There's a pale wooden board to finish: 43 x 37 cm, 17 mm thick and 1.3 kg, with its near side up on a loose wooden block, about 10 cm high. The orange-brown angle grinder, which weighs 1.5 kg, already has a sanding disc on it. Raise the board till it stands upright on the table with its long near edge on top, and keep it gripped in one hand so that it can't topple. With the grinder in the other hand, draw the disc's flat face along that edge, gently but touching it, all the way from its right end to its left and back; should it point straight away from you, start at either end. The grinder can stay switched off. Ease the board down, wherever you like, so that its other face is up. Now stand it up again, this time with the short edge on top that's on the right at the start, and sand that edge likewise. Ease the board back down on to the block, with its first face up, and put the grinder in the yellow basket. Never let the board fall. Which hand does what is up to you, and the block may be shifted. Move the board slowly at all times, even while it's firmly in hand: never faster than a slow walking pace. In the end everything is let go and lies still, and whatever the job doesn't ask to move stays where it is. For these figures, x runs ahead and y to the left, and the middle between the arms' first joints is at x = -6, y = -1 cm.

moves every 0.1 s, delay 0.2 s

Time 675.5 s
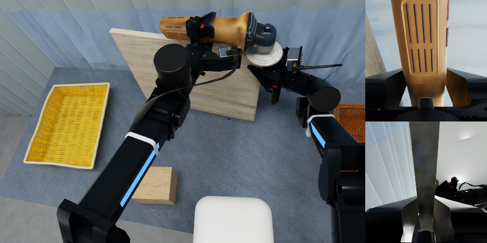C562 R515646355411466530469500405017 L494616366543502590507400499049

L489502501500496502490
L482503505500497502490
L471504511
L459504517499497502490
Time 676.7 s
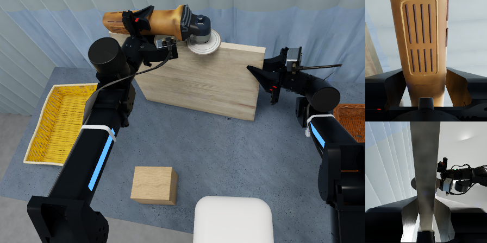C562 R514646355410466529469500405017 L456614377537499593509400496049

L438509515497493500490
L437508514497492500490
L437508513496492500490
L438509513496492500490
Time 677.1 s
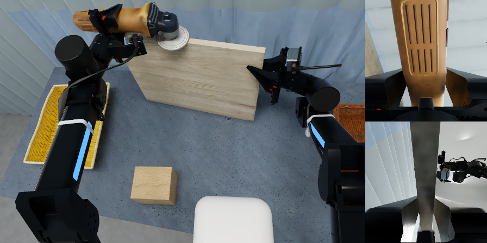C562 R514646355410466529469500405017 L435614382533498594509401495049

L438509512496492499490
L439508511496492499490
L440507511496492499490
L439508510496491499490
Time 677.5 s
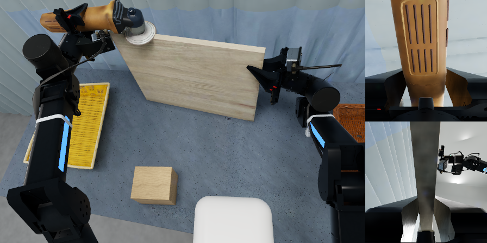C562 R514646355410466529469500405017 L410614387523498597510401496049

L449510508496492498490
L460511506496493498490
L480510505496496498490
L493509503496498498490
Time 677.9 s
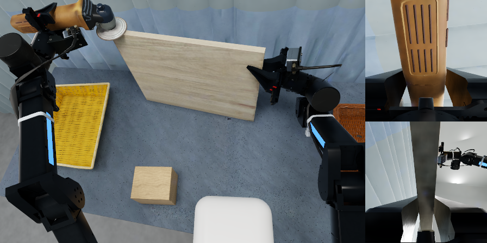C562 R514646355410466529469500405017 L391613390514498599511401497049

L513508501496502498490
L525508499497505498490
L543509495497507498490
L560509493497510499490
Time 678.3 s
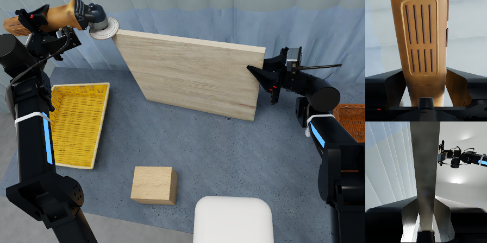C562 R514646355411466529469500405017 L388614391509499600511401498049

L571509492497513500490
L575509492497514500490
L571509491497513500490
L563510490497510500490
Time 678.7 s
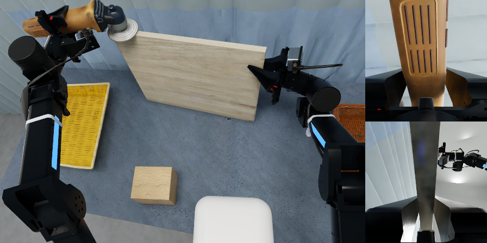C562 R515646356411466530468499405017 L409614387519499598510401497049

R498500499 L558511489496508500490
R498500499 L556510488496507500490
R497500499 L558510488496507500490
R497500499 L560510488497507500490
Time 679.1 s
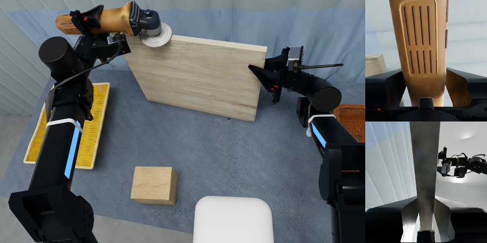C562 R515646356411466530468499405017 L428614382528499596509400496049

R497500499 L561510488497507500490
R497500499 L561510487497507500490
R497500499 L559510487496505500490
R497500500 L557509487497504500490
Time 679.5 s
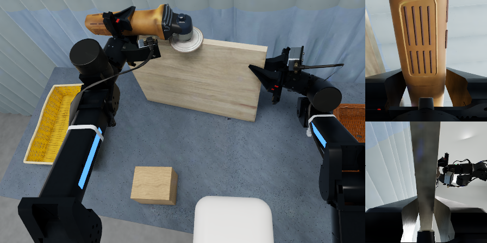C562 R516646356411466530468499405017 L450614377535498594509400495049

L557510486496503500490
L555508484497501500490
L555508484497500500490
L555507484497500501490
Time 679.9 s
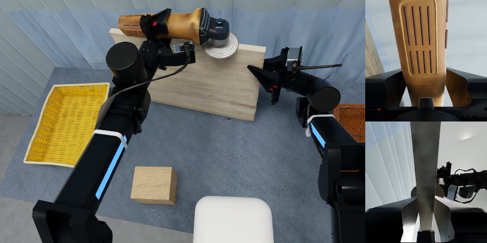C562 R515646356411466530468500405017 L471614371539499592508400495049

L546508487497501501490
L534508491497500501490
L517507497497500501490
L502505502
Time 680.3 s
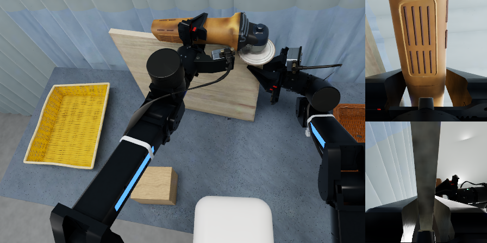C562 R515646356411466529469500405017 L491615364541499591508400496049

L494507505498497501490
L493505506498497500490
L493504506499497500490
L493505506499497500490
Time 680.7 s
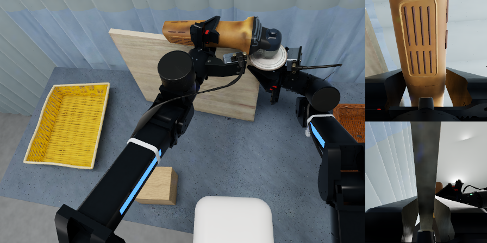C562 R515646356411466529469500405017 L496615362543500590508400496049

L494504505499497500490
L495503504499497501490
L495503503
L497503502
L498503501
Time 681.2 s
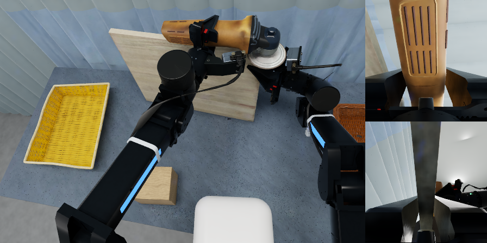C562 R515646356411466530469500405017 L495615363541500591508400497049

L499503501
L499503501
L499503501
L499503501
L499503501
L499502501
L499502501
L499502500
L499502500
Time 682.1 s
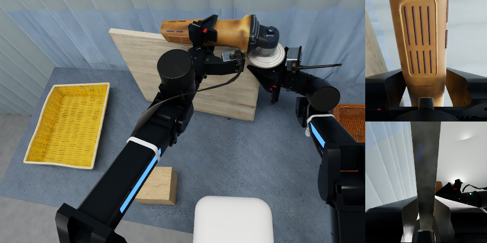C562 R515646356411466530469500405017 L494615363541501591508400497049

L499502501
L499502501
L499502500
hold
L491476502
L483451503499498500490
L462439499501496499490
L449432491504497495490
L447437480505500494490
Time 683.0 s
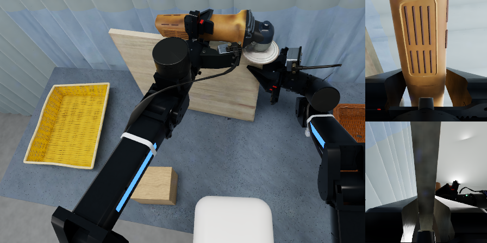C562 R514646356411466529469500405017 L489611366536508593513401503049

L451442473505503494490
R498493501500500499490 L457450466505507494490
R495485501500500497490 L460460463504508493490
R485475505499501492490 L462471459502508494490
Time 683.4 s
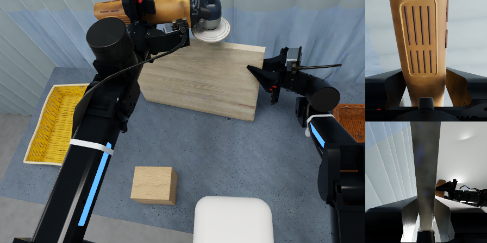C562 R514646356411466529469500405017 L457593363520506598512401503049

R476467507499501487490 L463477457501508494490
R483472503496504489490 L463481451501507494490
R496483498495507492490 L464482448502506493490
R510494493492509495490 L471486443502507493490
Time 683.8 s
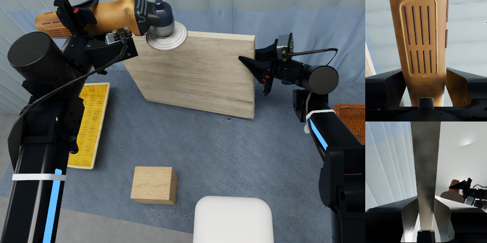C562 R508638358409475532467498406017 L437588352518506598510401505049

R516498491491510496490 L477489440502508494490
R517497486493510495490 L491494449502510494490
R516494482495508494490 L501497460501511495490
R516492480496507493490 L512498479501511495490
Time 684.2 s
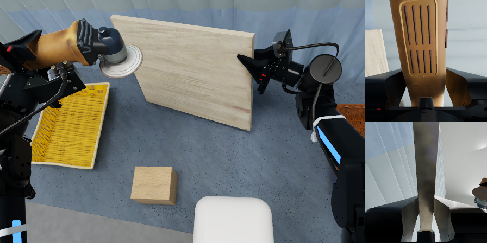C562 R509638356415488551452480414017 L414585330510505599505400504049

R517492479496506493490 L520498491501512496490
R517493478496506493490 L522498497501511496490
R516493478496505493490 L520497498501511496490
R516493477496504493490 L519495497502510496490
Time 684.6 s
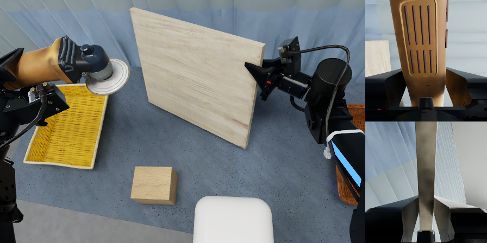C562 R513640351420501560442469424017 L412585325511505599504400505049

R516493477497504493490 L519493497502510496490
R516493477497504493490 L516494497502508498490
R515493477497503493490 L511497498501505499490
R515494477496503494490 L505498499
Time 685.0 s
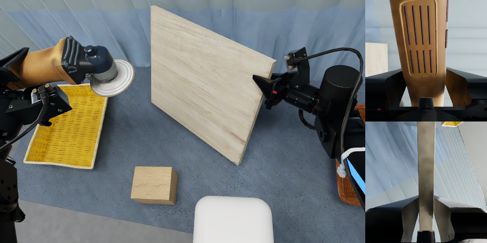C562 R518643342427520566433457439017 L415585325518504598502400504049

R516495478495503495490
R516496478495502496490
R515497478494502497490 L498502501
R513498477494501498490 L498501500
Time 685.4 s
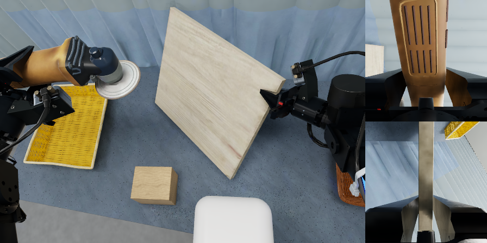C562 R522647333433535566427450453017 L418584324522503598501400502049

R512499477493500499490
R511500478492499501490
R511501478492499502490
R510501479492499504490
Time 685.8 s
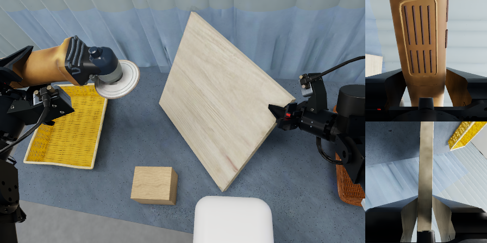C562 R525650325437546562425444466018 L418584324521503598501400502049

R509500480491498505490
R509500482491498507490
R508500482491497508490
R508498486492497510490
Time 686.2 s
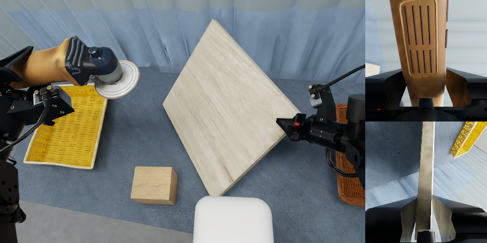C562 R529655318438555556426436481018 L418584324521503598501400503049

R509498487492497511490
R509497490493498513490
R509496491493499514490
R508496492494500515490
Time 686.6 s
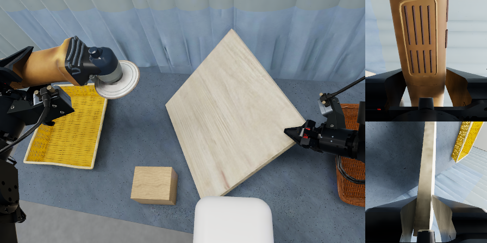C562 R535659312434559547433426498019 L418584324521503598501400503049

R508495493494501515490
R507495494495502516490
R507495495495503516490
R506495496495504516490
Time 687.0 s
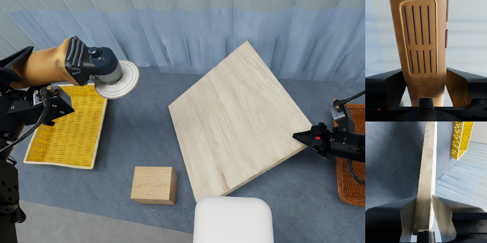C562 R539662310431557544441420512019 L418584324521503598501400503049

R506495497496504516490
R504493499498503514490
R503491500501502512490
R500488501505499509490
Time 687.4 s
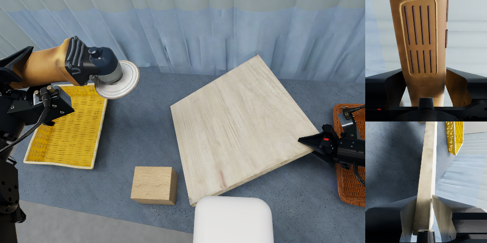C562 R542666309428554543456416532019 L418584324521503598501400503049

R500486503507498507490
R499484503509497505490
R499484503509497505490
R499484503509496505490
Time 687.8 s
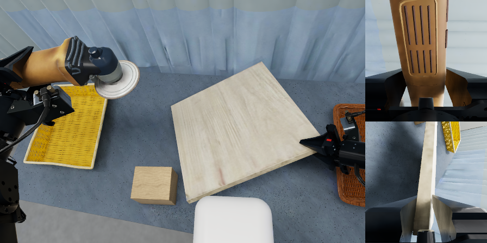C562 R543667308427553543460416536019 L418584324521503598501400503049

R499484503509496505490
R498485502508496505490
R496485502507497505490
R494487501505497505490
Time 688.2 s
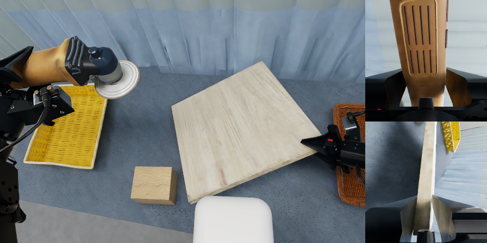C562 R544667309427552545459415533019 L418584324521503598501400503049

R494489500503497505490
R495493498502498505490
R496495498501498504490
R497498498
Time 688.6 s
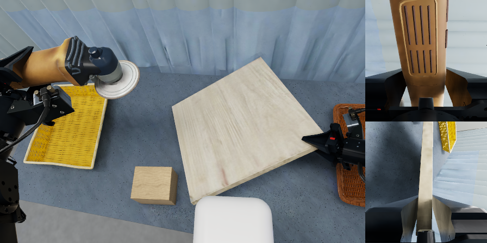C562 R544664310426549546460413529018 L418584324521503598501400503049

R497500498
R498500498
R498500498
R498501499
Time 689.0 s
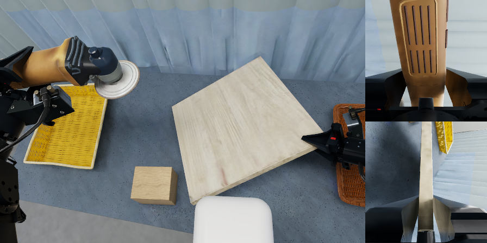C562 R543663309424547546462412527017 L418584324521503598501400503049

R499501499
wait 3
R499502498497502502490
R499502498494504504490
R497502493491508506490
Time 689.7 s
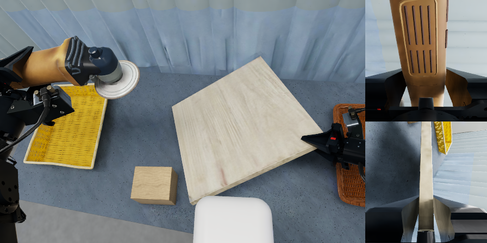C562 R543663309424546546463411528017 L418584324521503598501400503049

R495503489489511507490
R486503479490514507490
R480503473492516506490
R472502472495515504490
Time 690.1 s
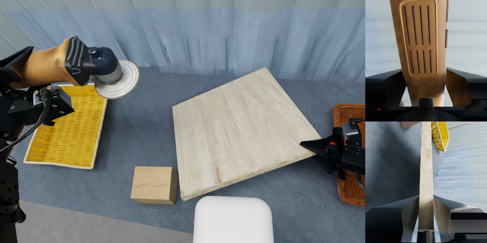C562 R541664305425544548474412540017 L418584324521503598501400503049

R468502475498515502490
R463504481500515500490
R461504487502515499490
R461508498503515500490
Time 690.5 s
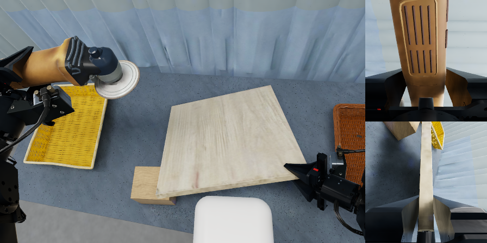C562 R528665292429543557485413547017 L418584324521503598501400503049

R462510506505515500490
R467516517507514502490
R471519525509514503490
R483515528511513503490
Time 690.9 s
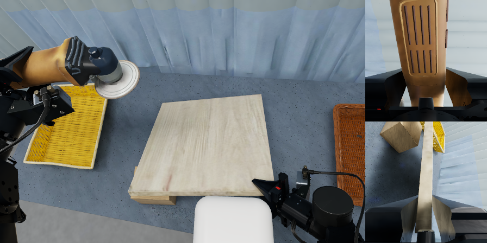C562 R510671286433542560489413549018 L418584324521503598501400503049

R493508527512512502490
R503504521513512502490
R509504515513512502490
R512504511512513502490
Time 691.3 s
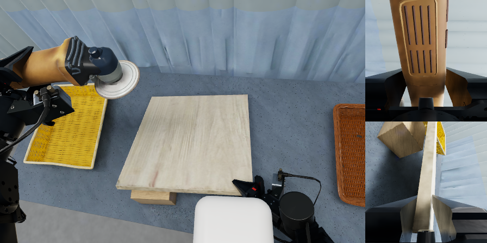C562 R500681289432538562492412546019 L418584324521503598501400503049

R512504511512513502490
R512504511511513503490
R513504510510513503490
R514502511508513502490
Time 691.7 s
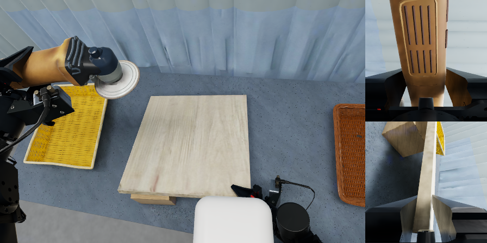C562 R499689286432532565494408539019 L418584324521503598501400503049

R515504510506513500490
R515504510503512499490
R515504510502512498490
R515504510501511497490
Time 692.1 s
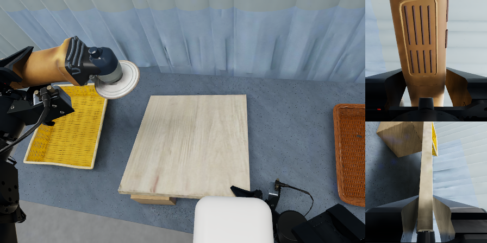C562 R498689286431524569500405533017 L418584324521503598501400503049

R515504510500511497490
R515504509500511496490
R515505509500511496490
R515505509500511497490
